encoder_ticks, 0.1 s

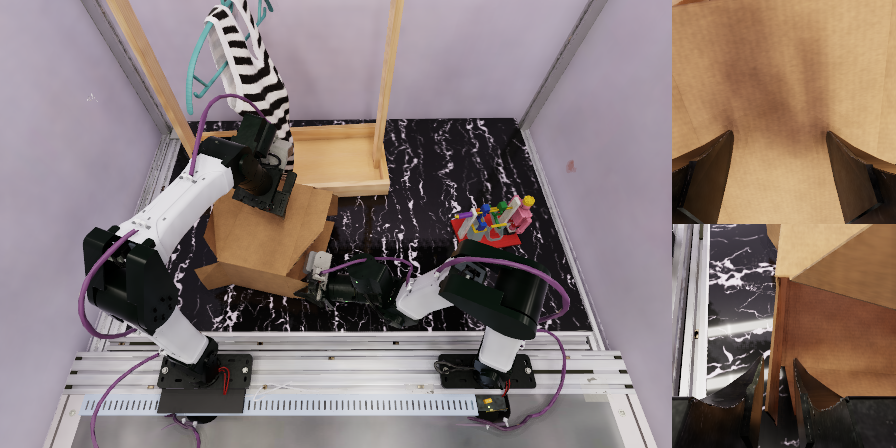R joints 61 105 32 58 -19 -7, 163 104 76, 16 96 -24, 99 -16 1, 24. L joints -22 95 84 -56 1 0, 333 178 159, 36 -14 -92, -36 -93 1, 77. Camera -118 7 853, 51 2 -86, 0 -100 -2
2742,3239,2414,2703,1836,1972,24,1802,3131,3001,1409,2054,2044,77

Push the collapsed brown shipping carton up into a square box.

2740,3240,2416,2699,1824,1981,24,1802,3131,2994,1390,2052,2045,78
